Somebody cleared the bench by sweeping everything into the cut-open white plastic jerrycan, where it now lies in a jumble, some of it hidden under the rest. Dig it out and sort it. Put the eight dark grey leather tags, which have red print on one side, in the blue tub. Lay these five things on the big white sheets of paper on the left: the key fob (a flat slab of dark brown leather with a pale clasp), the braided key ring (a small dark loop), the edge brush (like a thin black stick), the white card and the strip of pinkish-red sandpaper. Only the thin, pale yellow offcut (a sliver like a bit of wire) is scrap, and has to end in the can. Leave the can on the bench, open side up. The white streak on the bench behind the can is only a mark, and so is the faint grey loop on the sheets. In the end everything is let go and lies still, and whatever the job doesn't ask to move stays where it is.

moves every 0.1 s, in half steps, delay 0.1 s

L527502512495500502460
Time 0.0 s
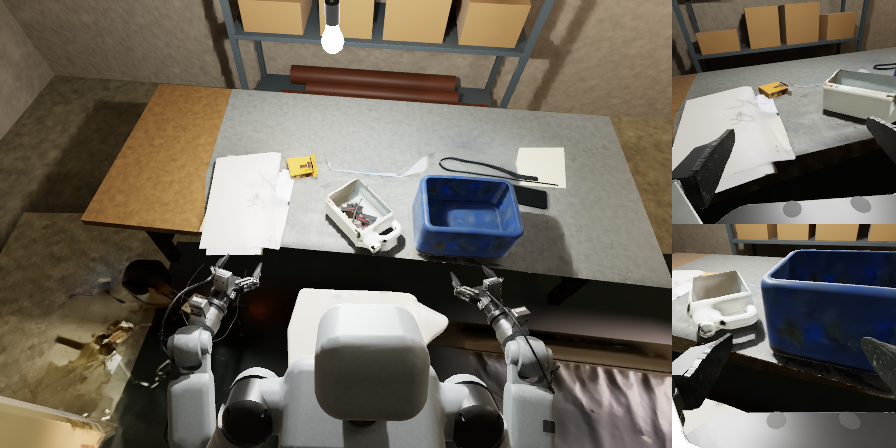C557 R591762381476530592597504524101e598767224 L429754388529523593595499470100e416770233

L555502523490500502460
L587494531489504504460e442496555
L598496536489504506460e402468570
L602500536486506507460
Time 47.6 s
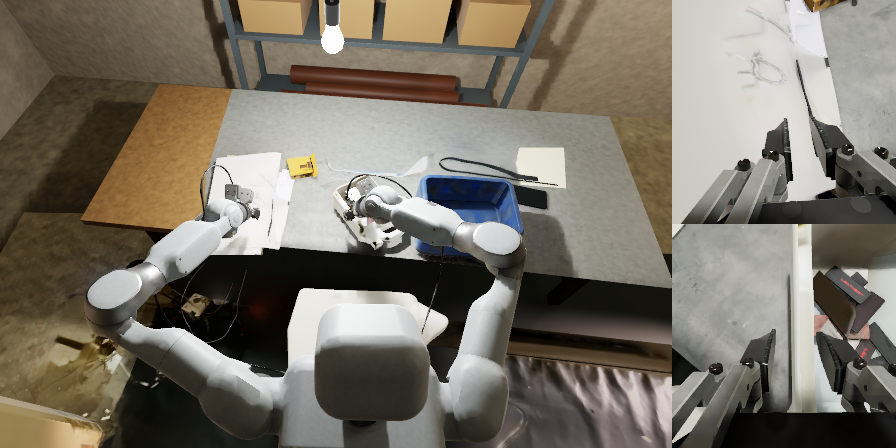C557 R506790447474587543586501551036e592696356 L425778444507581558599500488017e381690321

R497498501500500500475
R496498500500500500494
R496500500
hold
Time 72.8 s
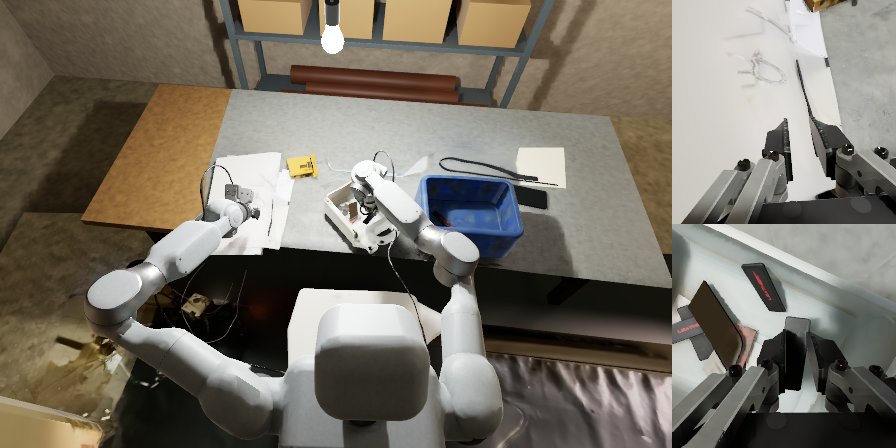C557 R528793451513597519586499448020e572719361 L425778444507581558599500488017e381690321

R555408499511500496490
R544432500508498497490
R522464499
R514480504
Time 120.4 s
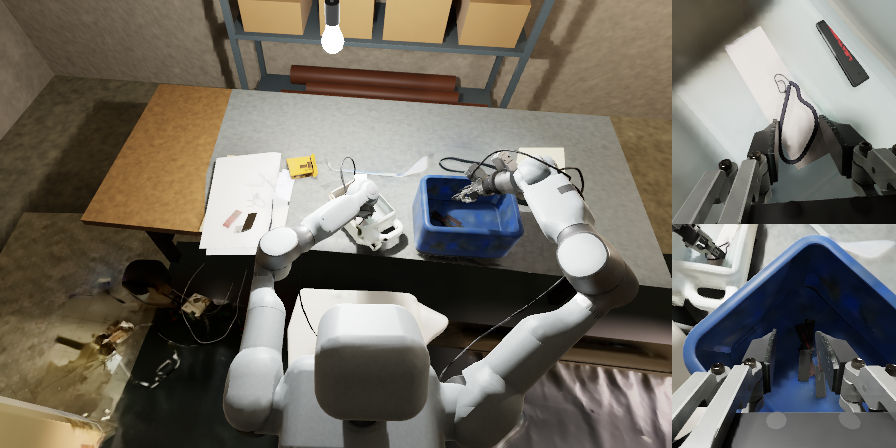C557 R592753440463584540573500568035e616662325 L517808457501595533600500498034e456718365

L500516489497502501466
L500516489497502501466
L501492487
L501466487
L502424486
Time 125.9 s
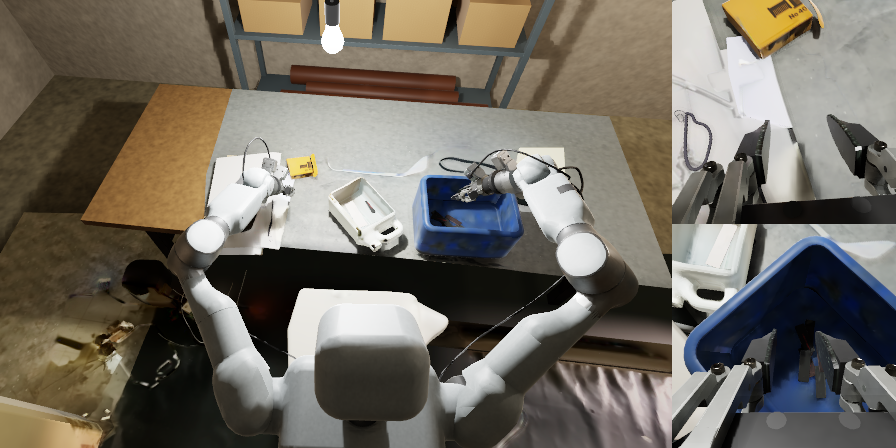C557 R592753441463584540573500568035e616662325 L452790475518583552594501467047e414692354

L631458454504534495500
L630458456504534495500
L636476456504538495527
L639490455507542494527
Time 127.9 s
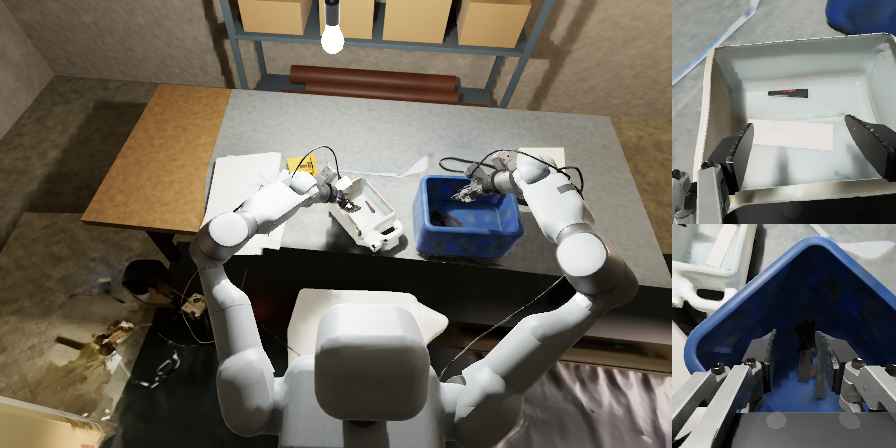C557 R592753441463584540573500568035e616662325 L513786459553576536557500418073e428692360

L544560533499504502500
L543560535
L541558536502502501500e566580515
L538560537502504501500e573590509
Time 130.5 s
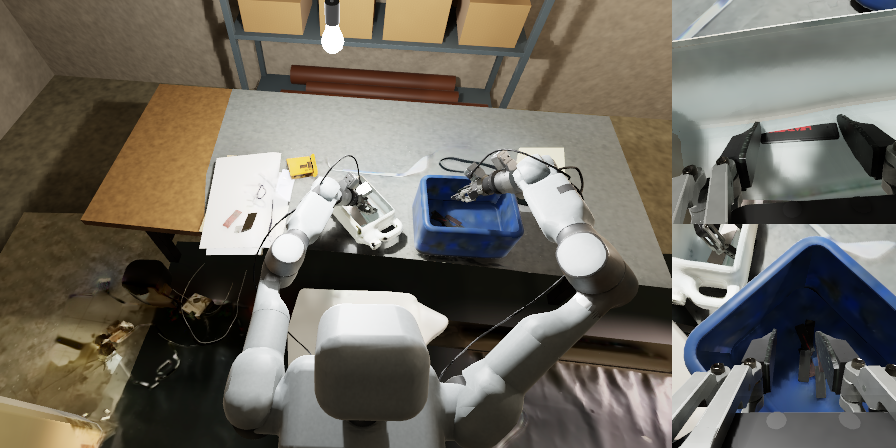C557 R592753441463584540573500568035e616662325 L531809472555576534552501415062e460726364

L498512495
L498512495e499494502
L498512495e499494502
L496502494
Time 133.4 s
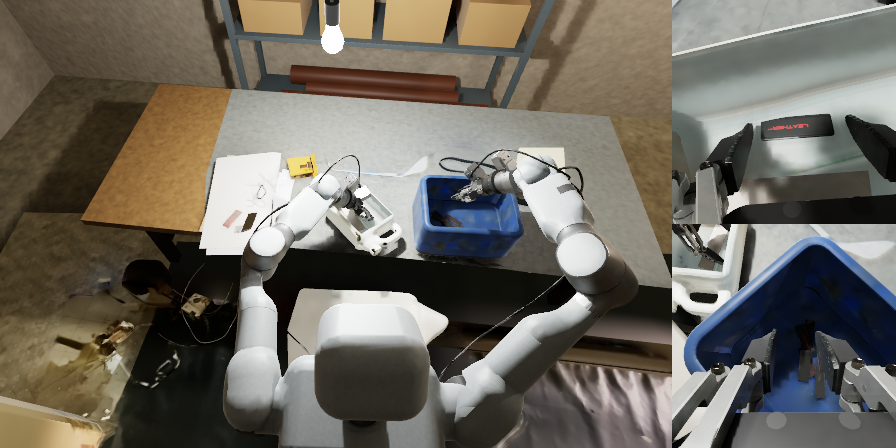C557 R592753441463584540573500568035e616662325 L525806463548583528550500413071e446718365

L504470477497466503481
L501462474497456503495
L504460467496454500500
L494466469495454506500
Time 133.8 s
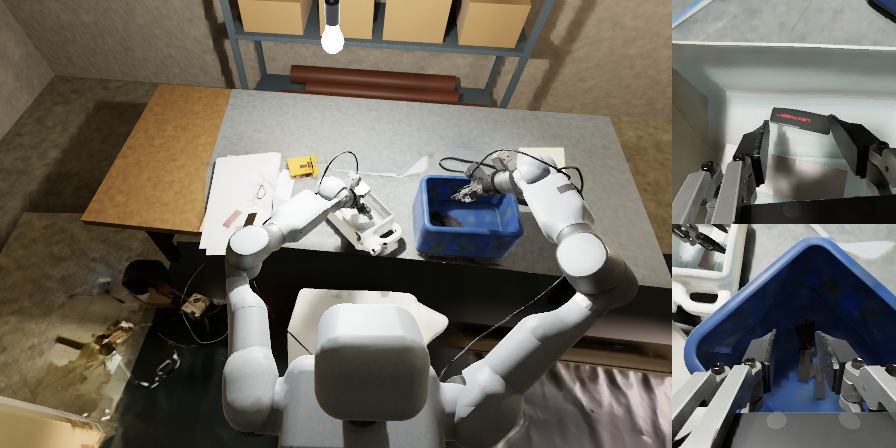C557 R592753441463584540573500568035e616662325 L523799461536585539574499433048e438713364

L483474470494452508500
L485478469494452504500
L488484468495452502500e508486501
L484492467493450501500e516486503
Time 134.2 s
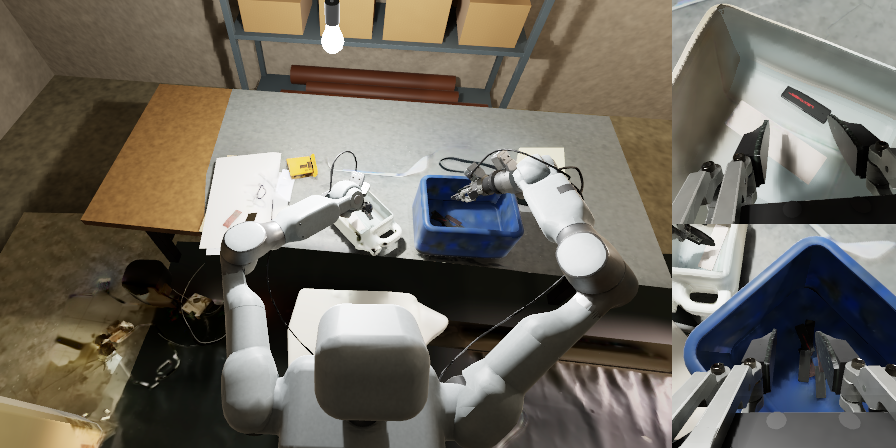C557 R592753441463584540573500568035e616662325 L518794456517588545594500465048e437708364

L485484471494450504500
L488476473493450501500
L498460479494452499500
L499448488495454498500
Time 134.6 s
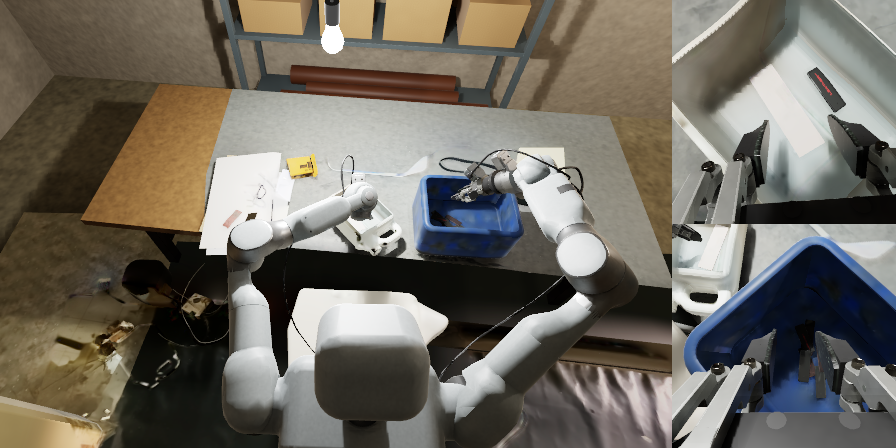C557 R592753441463584540573500568035e616662325 L513790451498590543600501503048e442706365

L503448497496464498500e538510504
L504456502496474498500e533516504
L510484498497486497500
L507498499
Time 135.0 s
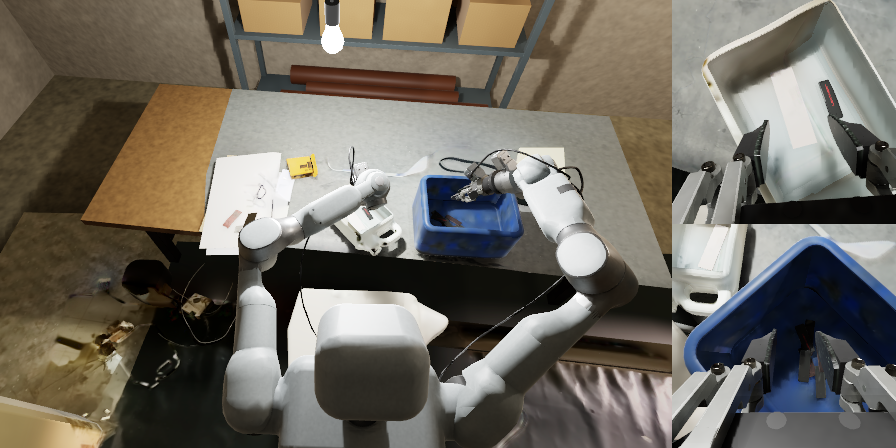C557 R592753441463584540573500568035e616662325 L512781450489591540597501526048e448706366

L502504496
L502504496
L502504496
L502504496
L502502496
L503502497
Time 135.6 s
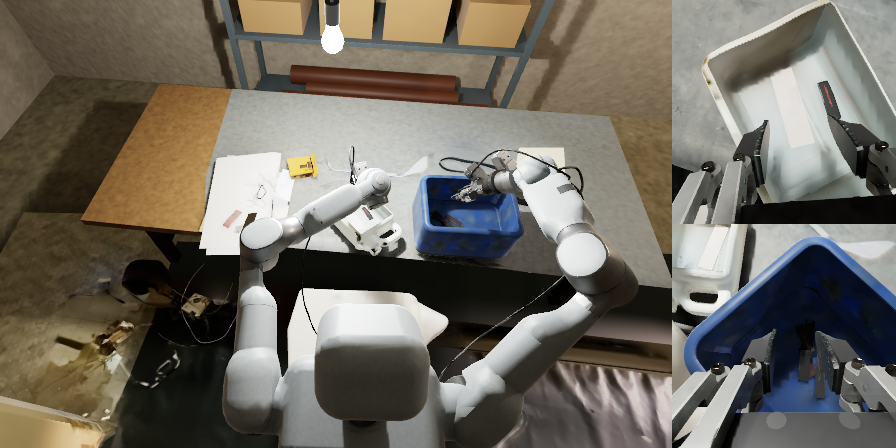C557 R592753441463584540573500568035e616662325 L513780450489591539596500528048e449707366

L503502497
hold
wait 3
L498522505
L497546512
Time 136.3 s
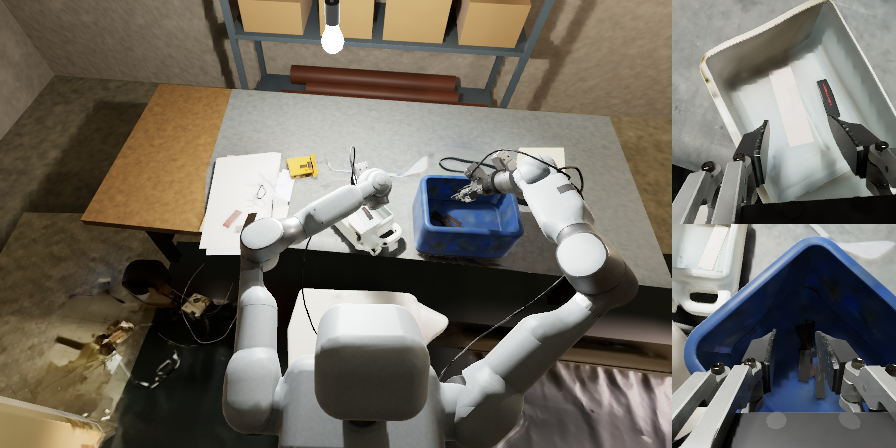C557 R592753441463584540573500568035e616662325 L513781450489591539596500528048e449708366

L493568515
L492576518
L490578517498498499500e520554496
L490580517e522556495
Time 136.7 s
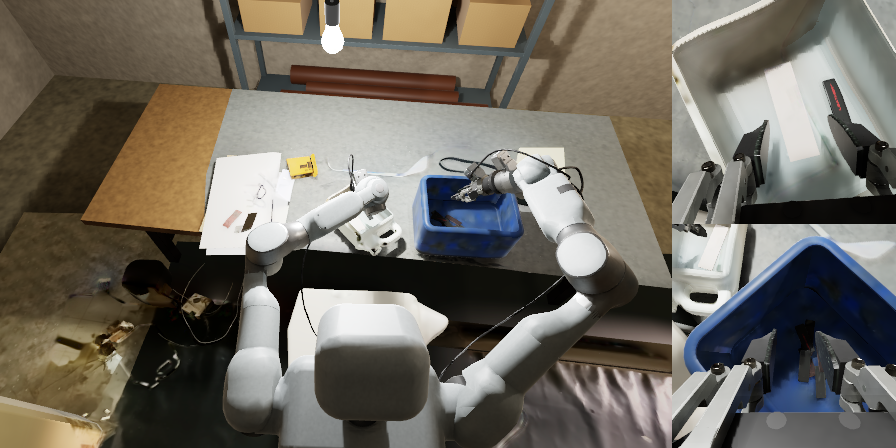C557 R592753441463584540573500568035e616662325 L512793454488591540596500527048e452713365

L496574514
L496566514498496499500
L495546511
L494530504
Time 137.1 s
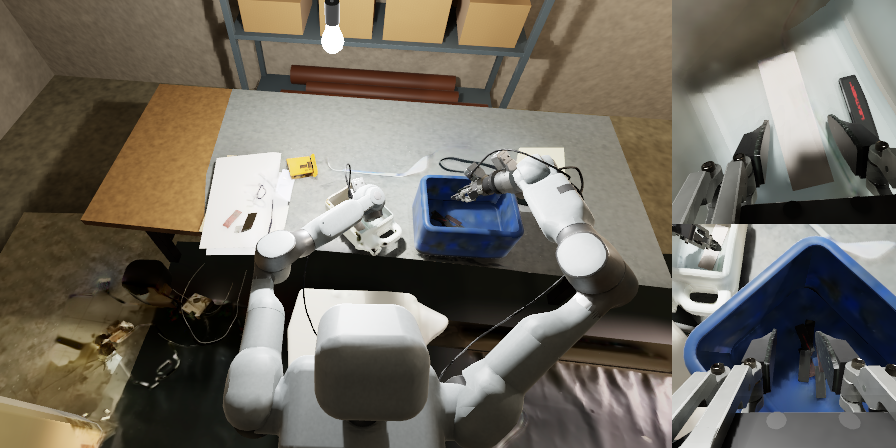C557 R592753441463584540573500568035e616662325 L512807456489591539596500529048e455721365

L496512505
L497510501
L498510499
L497510497
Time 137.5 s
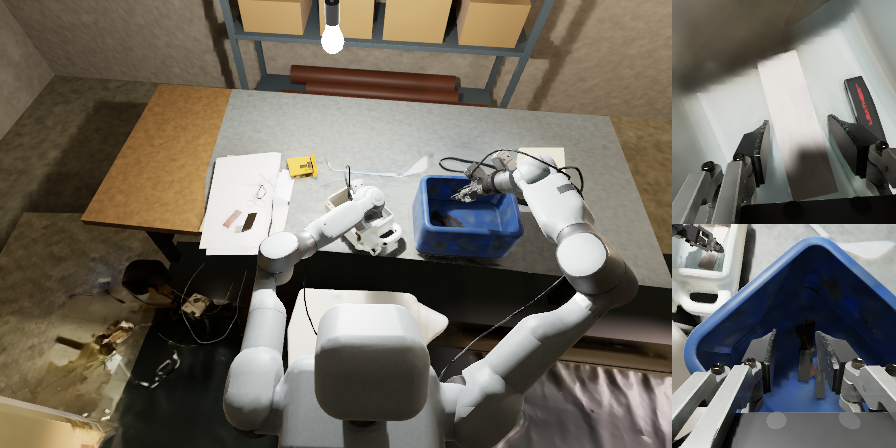C557 R592753441463584540573500568035e616662325 L511809457488591539596500529048e457723364

L497510497
L497510497
L497510497
L497510497
L497510497
L497510497
L497510497
L497510497
L497510497
L497510497
L497510497
L497506497
L497504497
L497504497499500502460
L497504497499500502460
L497504497497500501463
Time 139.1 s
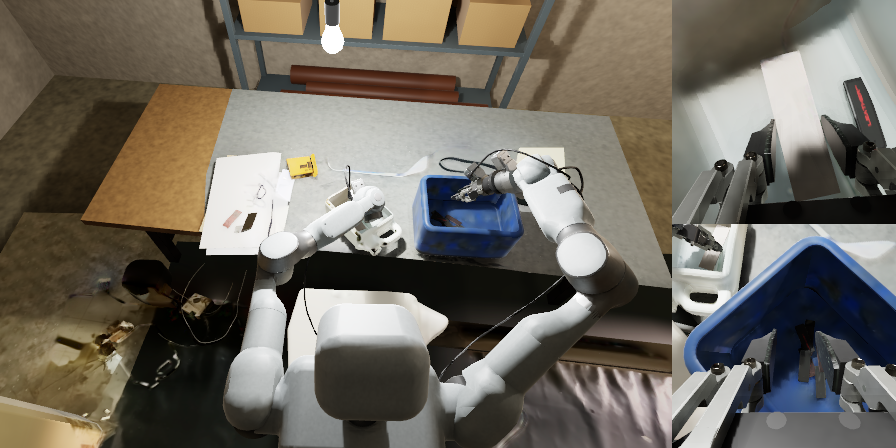C557 R592753441463584540573500568035e616662325 L511809458488591539596500529037e457723364

L497504497498500499463
L497506497500500500463
L498482495
L497458497
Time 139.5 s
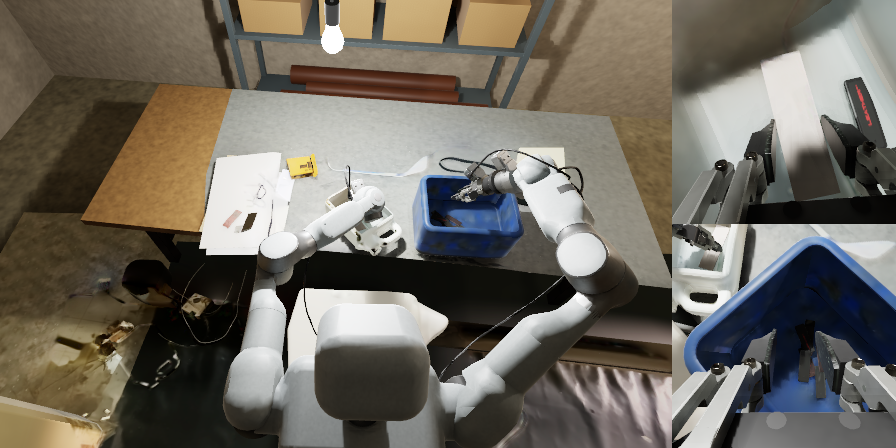C557 R592753441463584540573500568035e616662325 L511809457488591539596500529037e456722365

L504418491
L510386487
L514376484
L510376483
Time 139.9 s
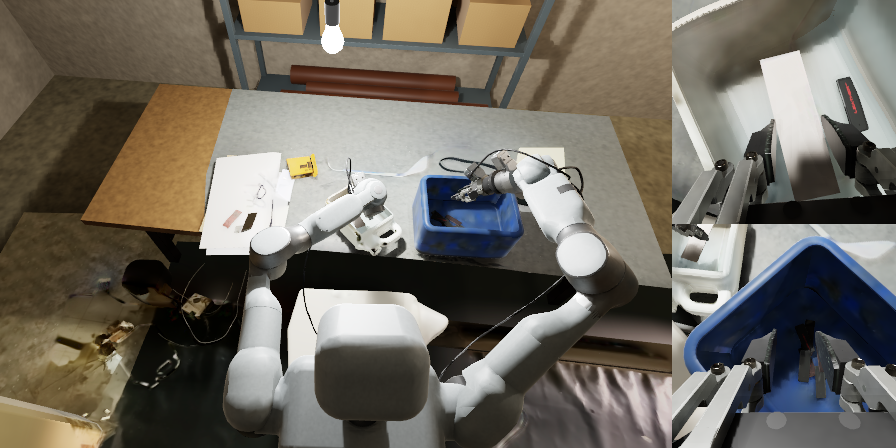C557 R592753441463584540573500568035e616662325 L511794453487592538595502530037e452716365

L504400486
L501420492e483474499
L502458496
L503478503
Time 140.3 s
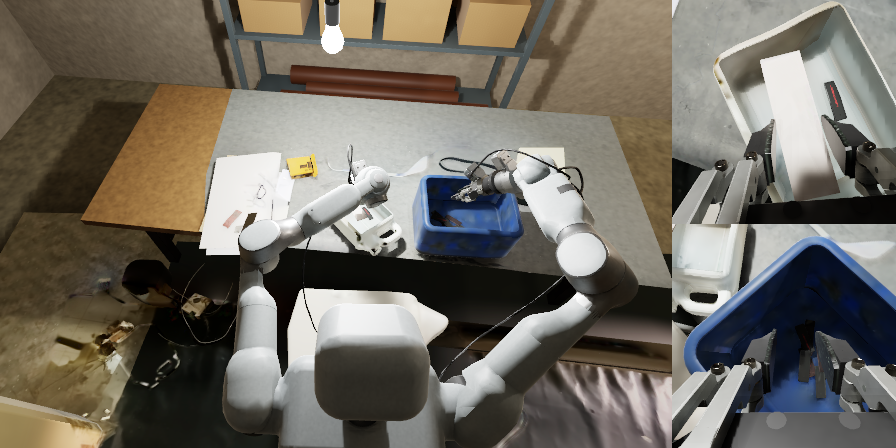C557 R592753441463584540573500568035e616662325 L511778450487591538596501529037e448709366

L500488504
L500490504
L500490504
L500490504
L501492503
L501494503
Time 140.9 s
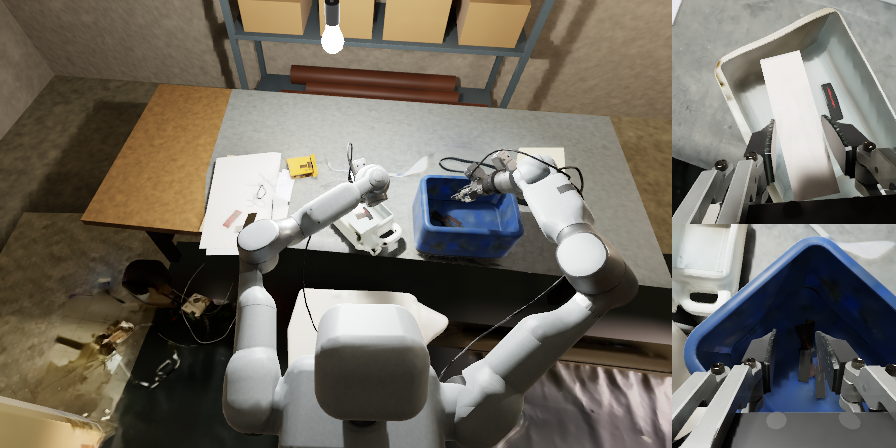C557 R592753441463584540573500568035e616662325 L511777450488591539596500529037e448709366

hold
hold
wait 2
R473494501500510500500 L473500507500498500490
R446488502498520499500 L443500514502496501490
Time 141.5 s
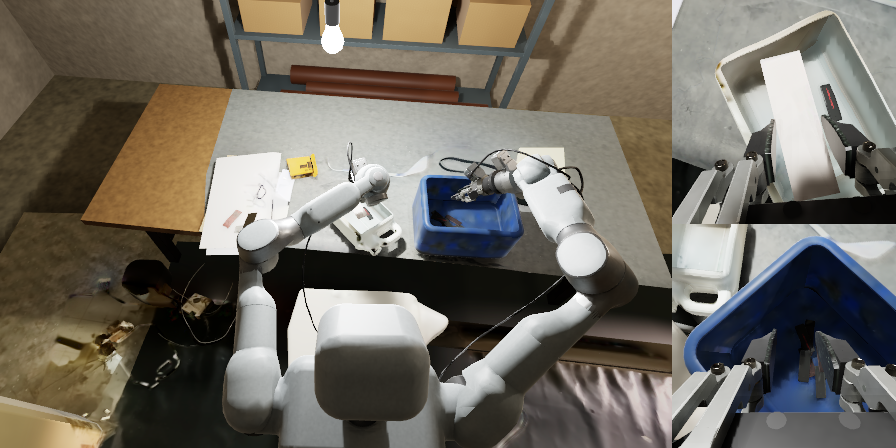C557 R592753441464584540575500566035e615661324 L511776450488591539596500529037e446709365

R401480497496528498500 L403500526504492502490
R378476497496536498500 L386502529504492502490
R365498493495534498500 L372504530504492502490
R367524492494530499500e429464531 L372504530502494501490
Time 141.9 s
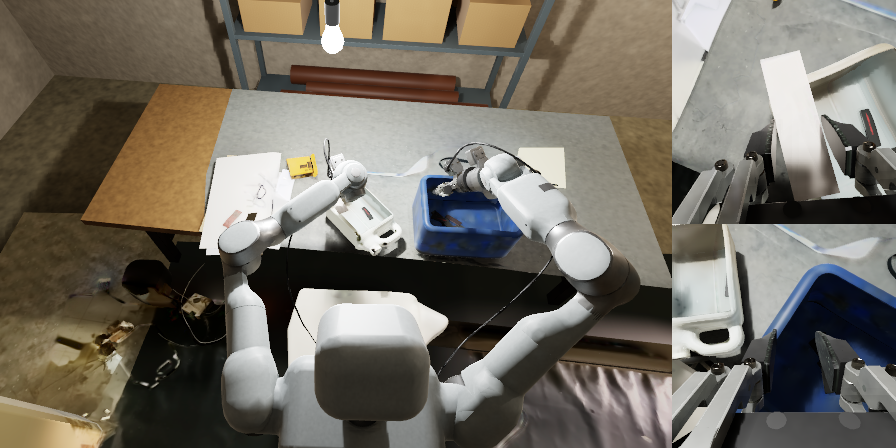C557 R574749443477585547589500545035e610655324 L491776456485590541594500534037e435709363

R380560489494526499500e419478547 L372510530502496501490
R396582492495526498500 L371516532502494501490
R399594491493526497500 L370526529501494503490
R395590494495526498500 L370534529501494503490
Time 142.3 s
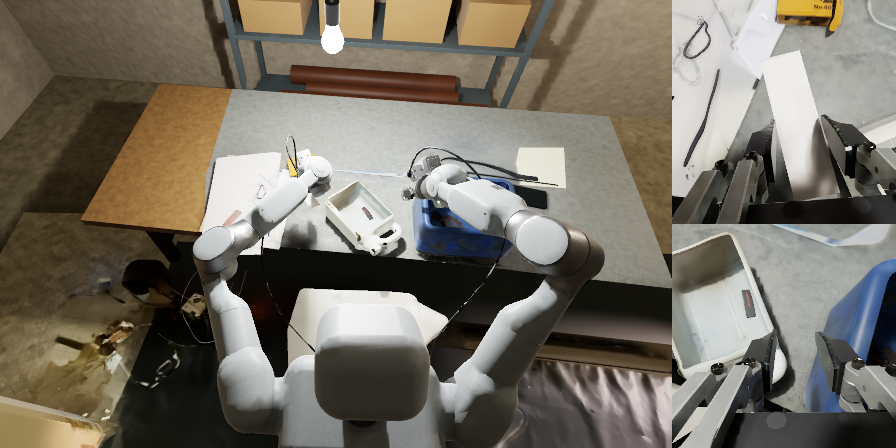C557 R551760444488586549597500524035e596652333 L465777463483589542593500537037e421709359

R396586497494526499500e461566570 L369538528502492501490
R403584496494524499500e476586573 L369540528502492501490
R417564500496520505500 L369542528501492503490
R436546500498514504500 L369544528501492503490
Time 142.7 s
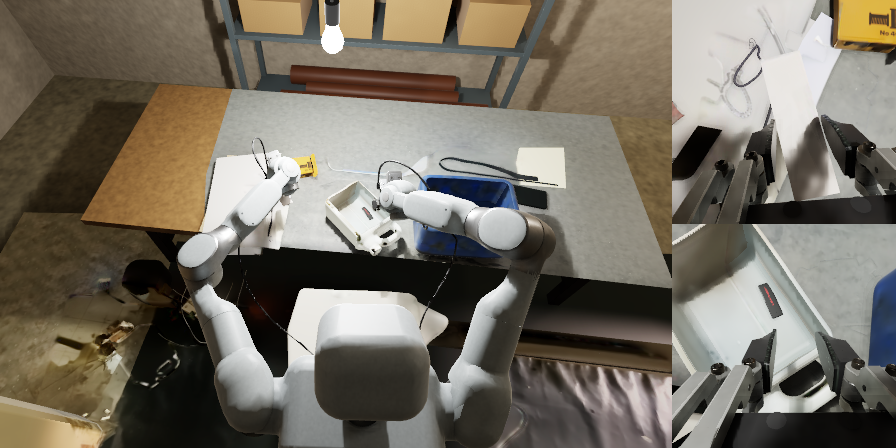C557 R532776443499588547600499505035e586663346 L440783470481588544591499541037e413711355

R472522505499508502500 L367544527501492503490
R489510500e523540513 L365544527501490503490
Re532538506 L369546526501490503490
R496502498 L375548524501492503490
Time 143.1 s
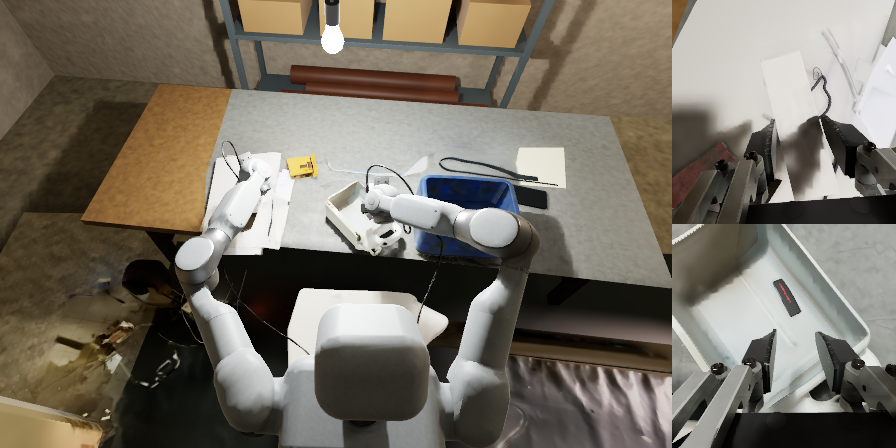C557 R527780444501588547600499500035e585671351 L414791476478587545590500545037e412714354

R496502498 L417552513
Re524532504 L453556503
Re527534503 L487538499498498499514
R496504498 L499518497498498499514
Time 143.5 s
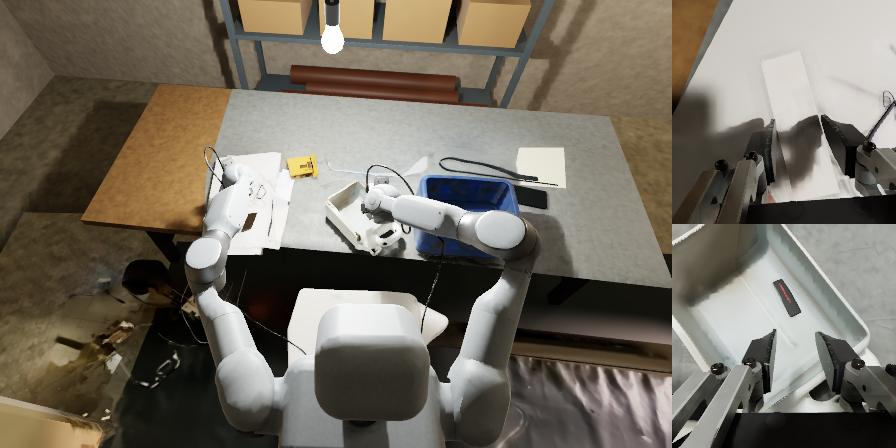C557 R527780444500588547600500500035e589675351 L400800479476586544588500547037e415717355

L500504500500500500512
L503502499
L503502499
hold
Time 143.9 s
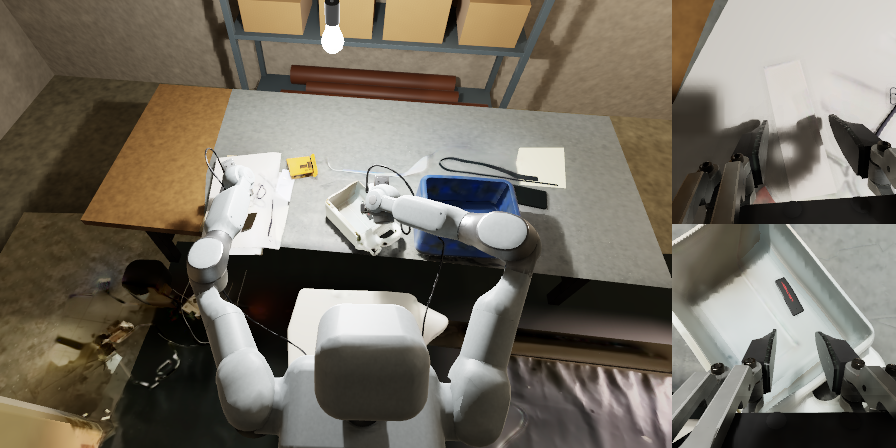C557 R526780443500589547600500500035e590676351 L400801479476587544588500547050e416718355

hold
hold
hold
hold
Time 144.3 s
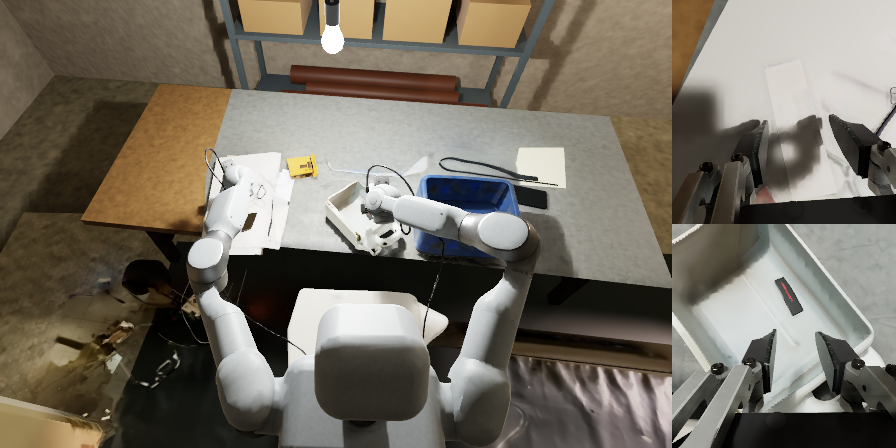C557 R526780443500589546600500500035e590678352 L400801479476586544588500547050e415718355

hold
R501522513 L502490501
R501544527 L500478500
R500566533e500580524 L500460496500512500500
R501574538e500596524 L500450491500526500500
R496578538 L498446486500542500500
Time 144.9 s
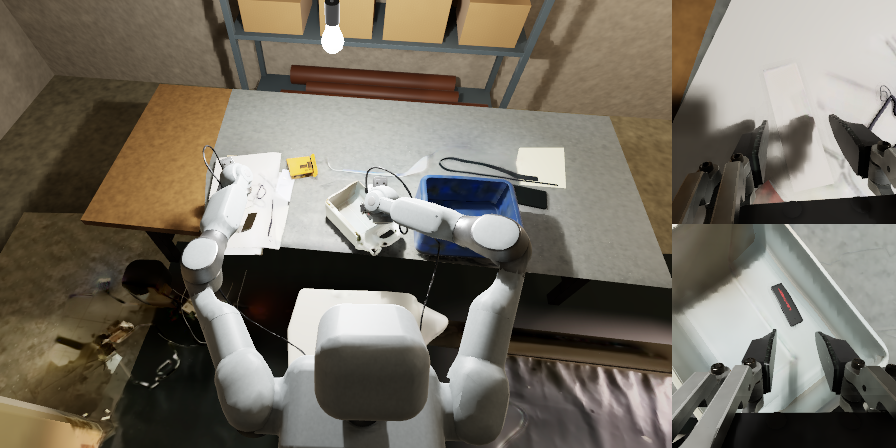C557 R527789449500588547600499501035e589687355 L400797478479587545591500542050e412714354

R497576540 L497448479499552502500
R497568536e477572516 L484434468499556506500
R503568532e482572511 L472424465499552506500
R498550519 L480436476500540504500
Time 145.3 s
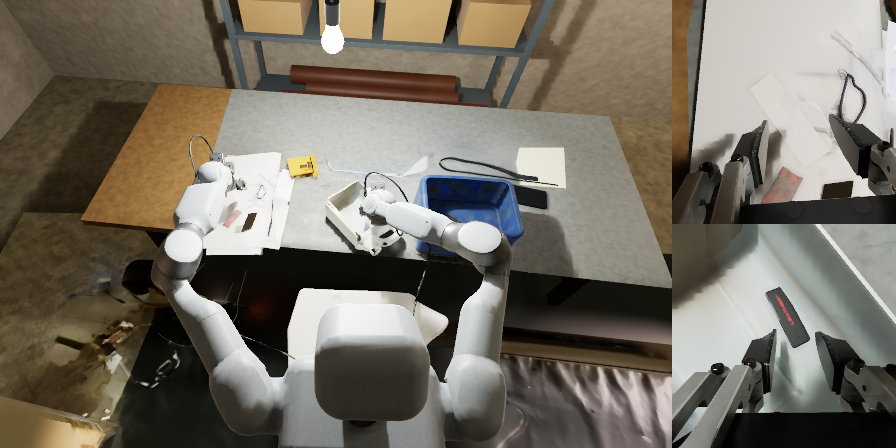C557 R527804457500588547600500500035e585701359 L402785475499586550600498505050e404695348

R496530509 L484452486500528504500
R496512505 L494478493499512502500e511474500
R497508501 L493488501e515478505
R496504498500500500465 L497494501
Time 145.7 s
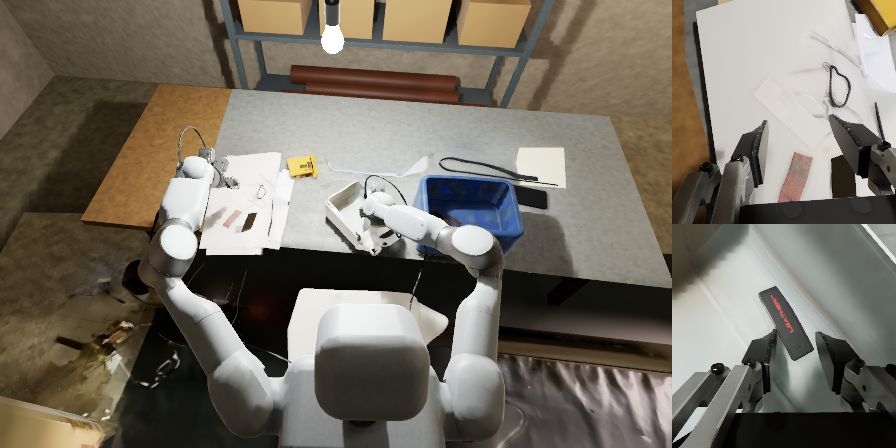C557 R527809459500589547600500500035e583706359 L400778472506587550599499489050e404687346

R496504498500500500465 L499496502
R495504498500500500475 L501496503
R495504498500498500479 L503496503
R497504497500498500478 L503496503
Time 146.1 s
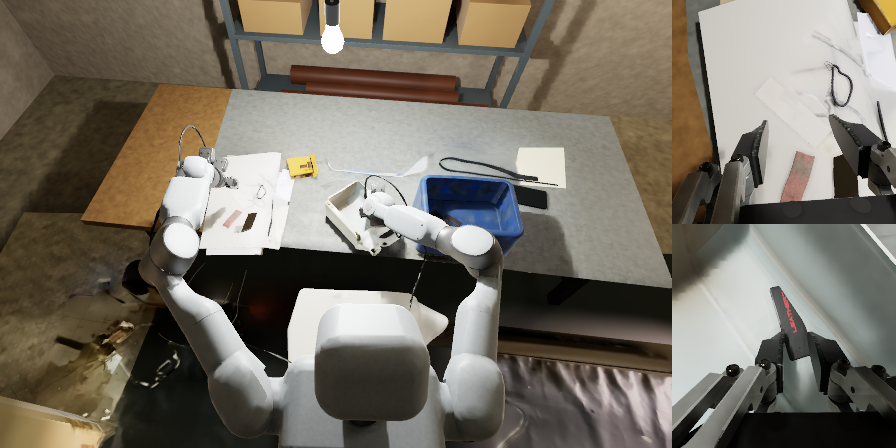C557 R527809459500588547600500499022e583706359 L399777471506587549599500489050e405686346

R497504497500500500478
R497480497
R498456495
R499416488e534470489
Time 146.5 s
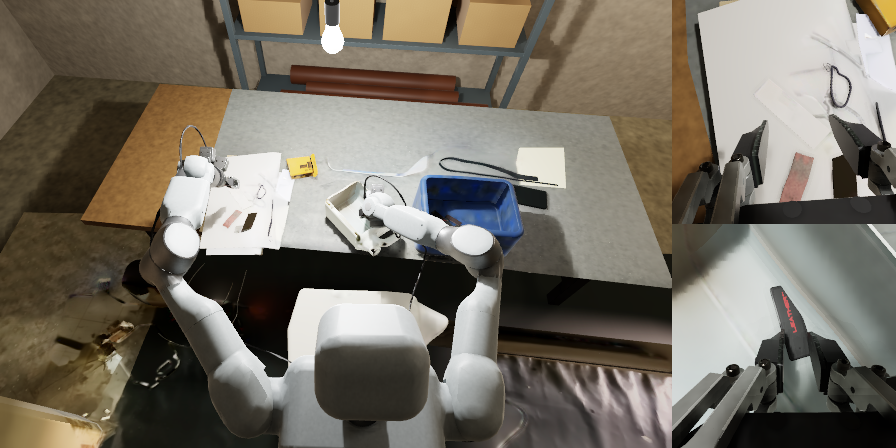C557 R526808458500589546600500500022e584705359 L400777472506587550599500489050e405685347

R503388484e547462484 Le516486507
R505380485 Le520482509
R511380490 L493502497
R520402500 L496502498
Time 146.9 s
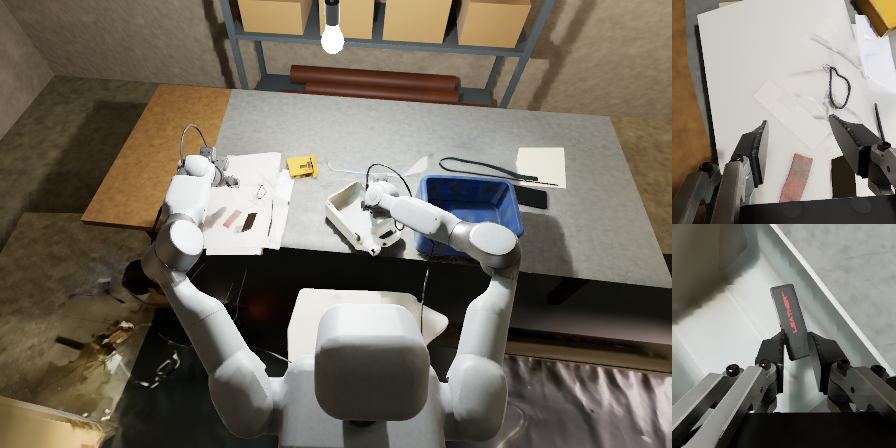C557 R528789454500589546600500499022e591698356 L400777472505587550599500489050e407684348

R521424507e524480487
R513460506e514498493
R504480506 Le515488507
R501494503 Le515490507
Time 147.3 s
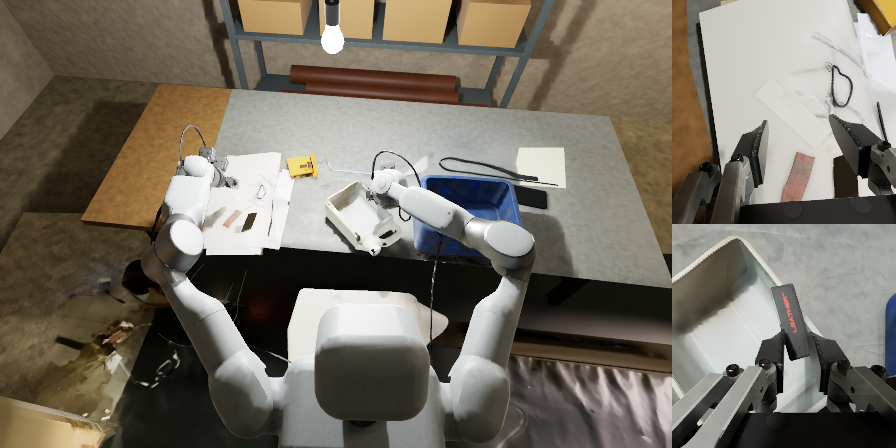C557 R531777454500589547600500500022e595693354 L400777472506587550599500489050e407684348

R501494503
R501494503
R501496503
R501496503
hold
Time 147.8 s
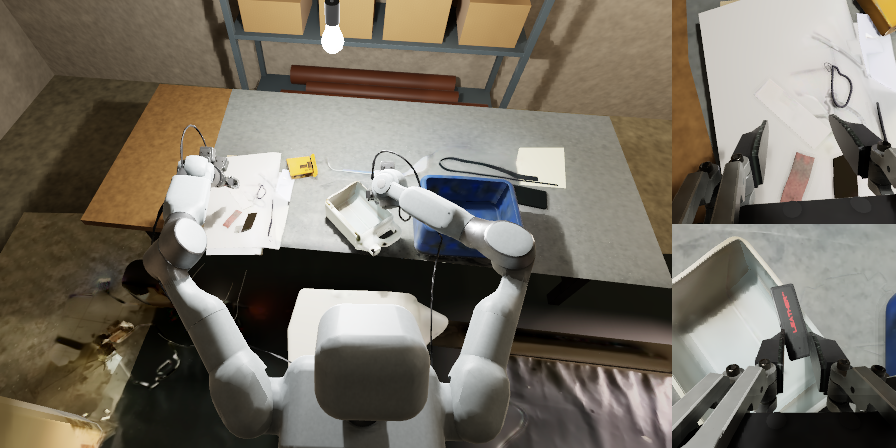C557 R531777454500588547600500500022e595694354 L399777472505587550599500489050e408683348

hold
hold
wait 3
R515474500503496499490
R529450500504490500490
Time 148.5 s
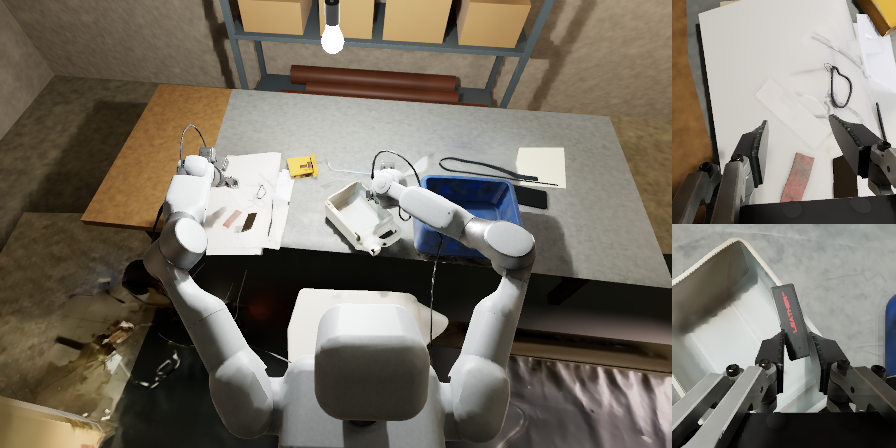C557 R532776455500588547600500500022e596693353 L400777472505587550599500489050e409682348

R555422499506486501490
R571410493506482501490
R595418495505480502490
R606434493504480502490
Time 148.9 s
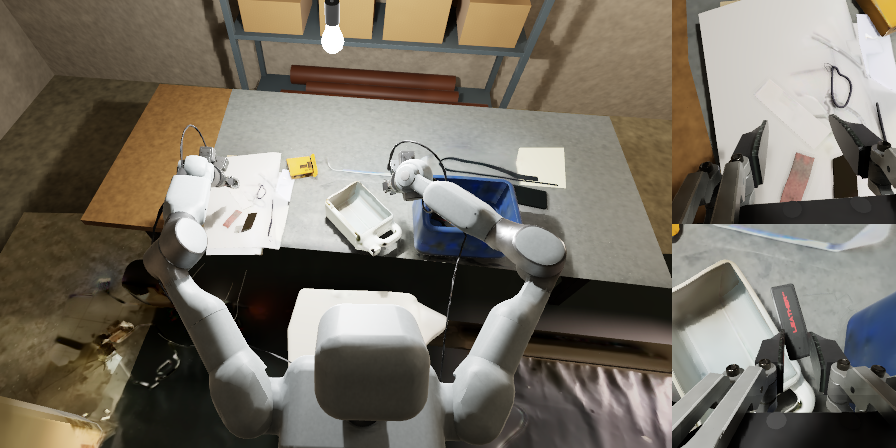C557 R544761454494586550599500512022e606685345 L400777472505587550599500489050e409682348

R631460491501484498490e504362429
R646474492499488493490e492386439
R656492496497490492490
R647504496495488496490
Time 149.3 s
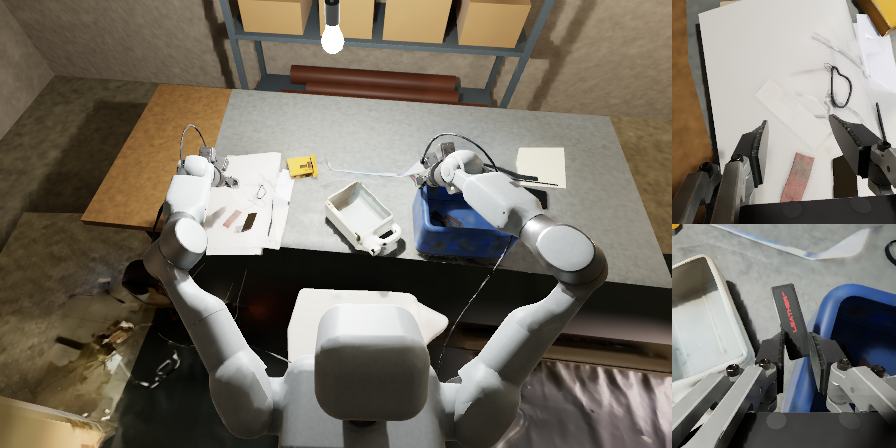C557 R567753452486586549597501526022e611665333 L400777472505587550599500489050e409682348

R642528496495490498490
R640542497495490496490
R614576497493488497490
R596598497489488495490e491544540
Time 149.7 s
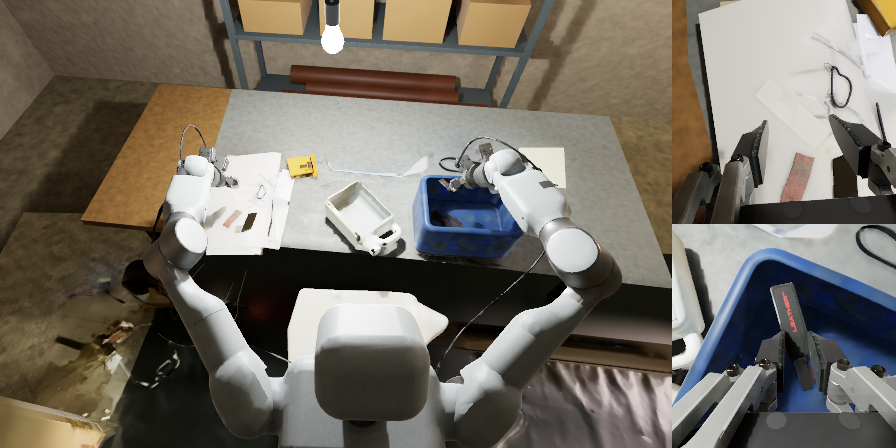C557 R593759452483588544593500536022e613666331 L400777472505587550599500489050e409682348

R570620496487488494490e478554554
R557626500488490492490
R541630497489490495490
R537626497489490495490
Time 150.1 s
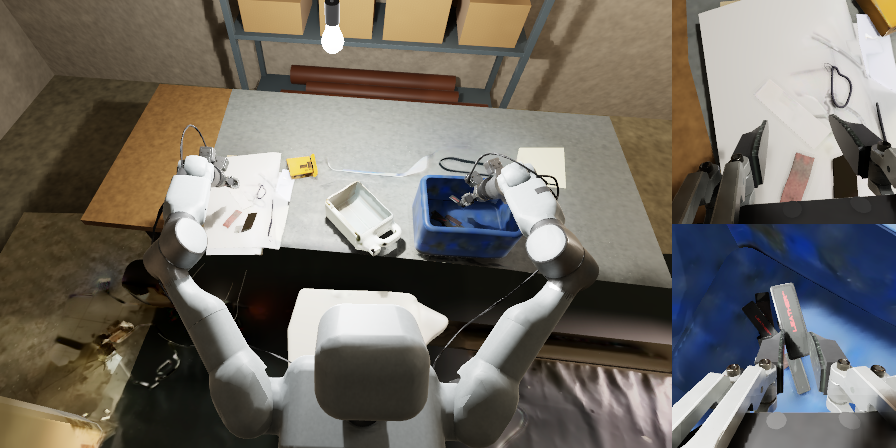C557 R606782451482592536590500544022e611678339 L400777472505587550599500489050e409682348

R525598498494494495490
R513572501
R504534502498500499514
R497514501497500501514
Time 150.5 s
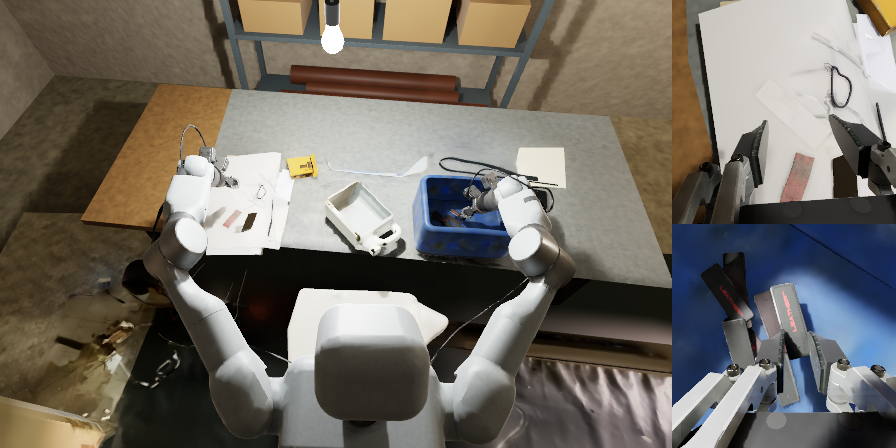C557 R611799450483593532588500547022e609689346 L400777472505587550599500489050e409682348

R498500504500500500512
R498502499500500500505
R496504498
R496502498
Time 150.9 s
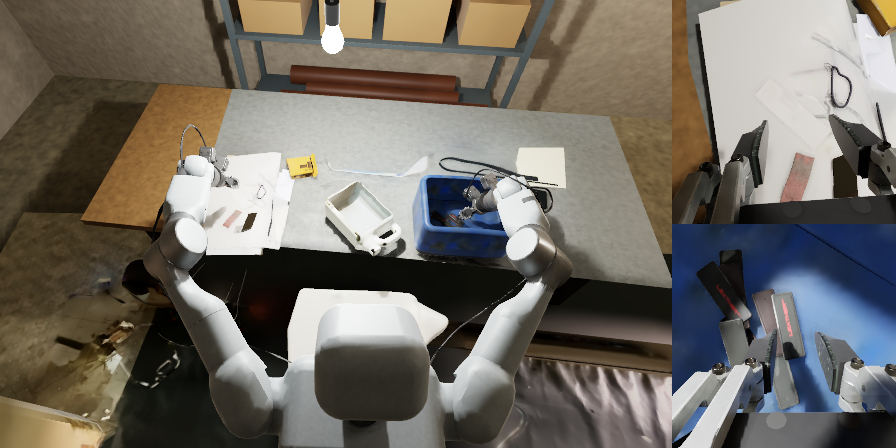C557 R611800451483593531588500547034e608690346 L400777472505587550599500489050e409682348

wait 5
R494474493504500502500
R492448488505500502500
R488412483511500505500
R484392477513498506500
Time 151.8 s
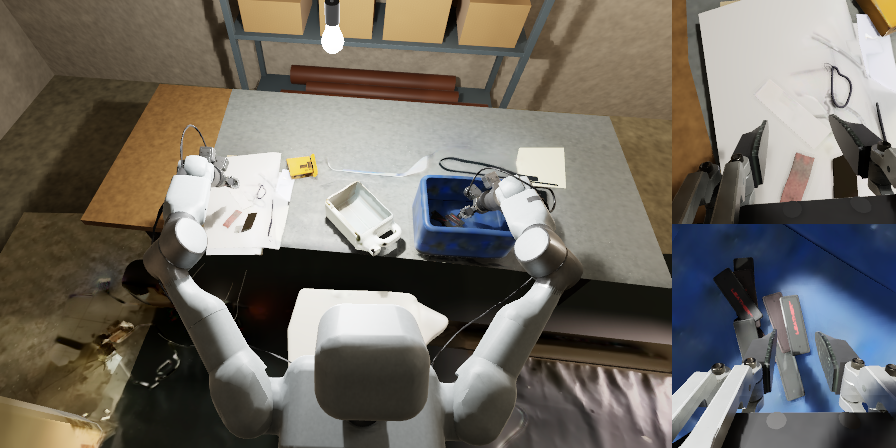C557 R609793449482592534588500547035e611684342 L400777472505587550599500489050e409682348

R480378471514498508500
R480376471514500508500
R480382471512500508500
R481386474513498506500
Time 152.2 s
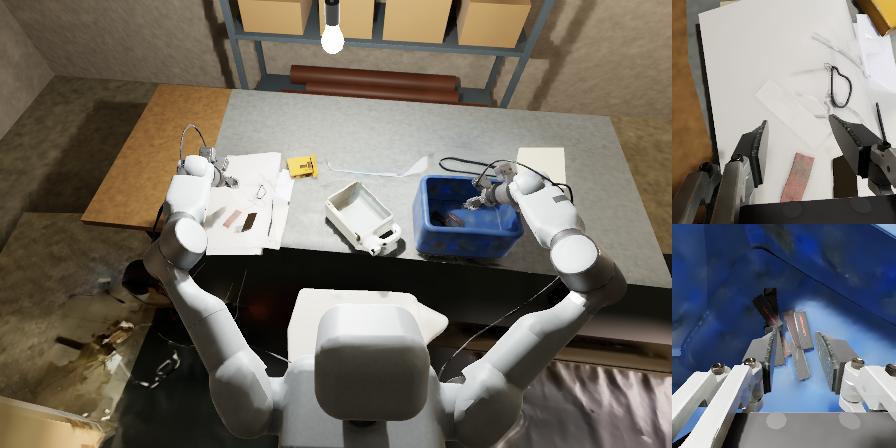C557 R606770444477588543588500547035e619670328 L400777472505587550599500489050e409682348

R487410481511500505500
R491434485507500503500
R496472489
R500490496e495488496
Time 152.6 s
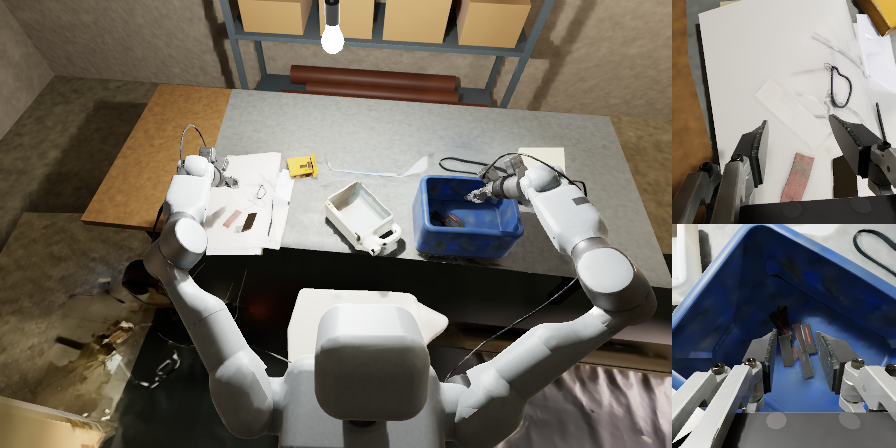C557 R603753441474584548588500547035e623663317 L400777472505587550599500489050e409682348

R502502496e493492501
hold
hold
hold
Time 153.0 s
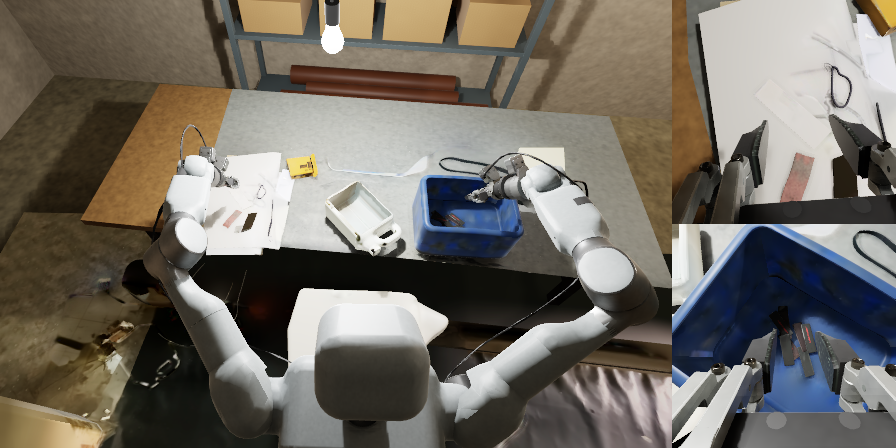C557 R604753440474584548588500547035e622662317 L400777472505587550599500489050e409682348

hold
hold
hold
hold
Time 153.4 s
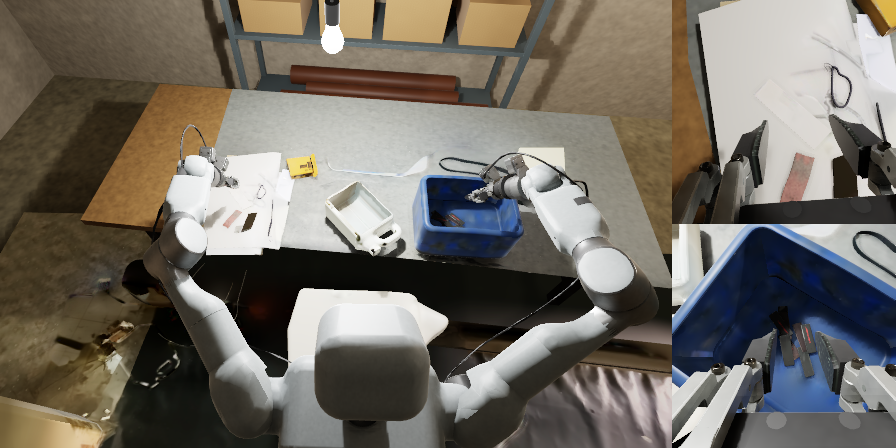C557 R604753440474584548588500547035e622662317 L400777472505587550599500489050e409682348

hold
hold
hold
hold
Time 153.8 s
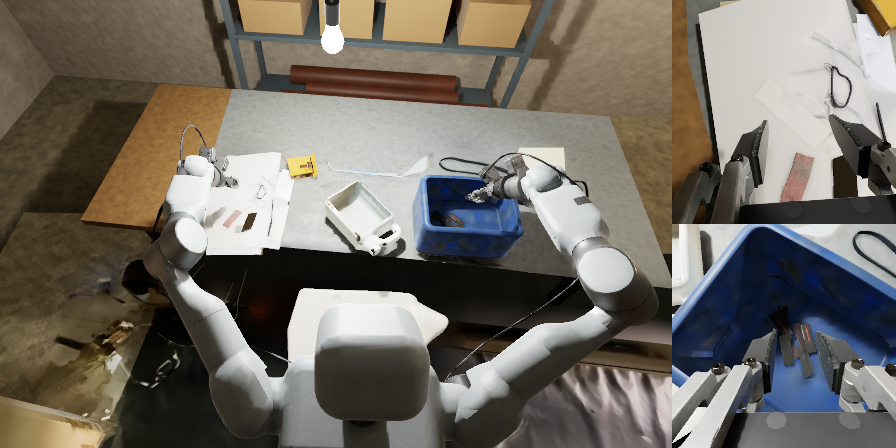C557 R604753440475584548588500547035e622662317 L400777472505587550599500489050e409682348

hold
hold
hold
hold
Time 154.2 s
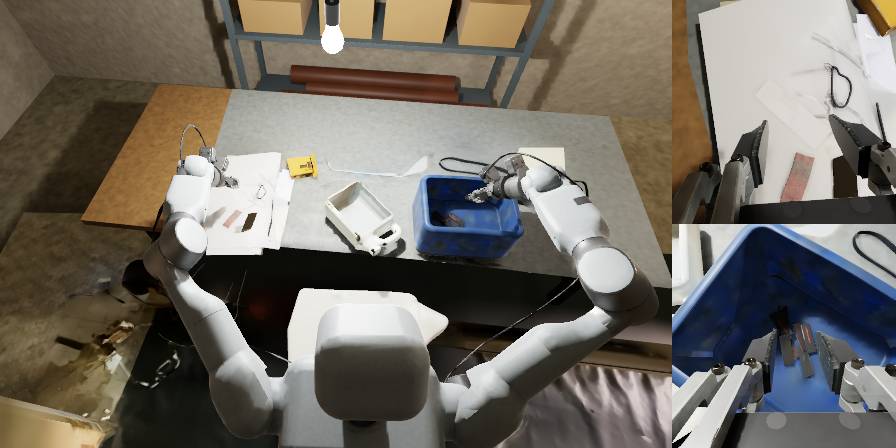C557 R604753440475584548588500547035e622662317 L400777472505587550599500489050e409682348

done
